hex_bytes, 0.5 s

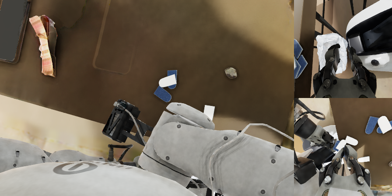R -306 837 42, -36 93 9, 44 9 89, 0. L -313 922 -28, 78 62 3, -23 33 -92, 24. Camera 849, -40 91 13, 92 40 0

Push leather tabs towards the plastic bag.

9098DC6F47ED80680EFFF800800800800800800FFF
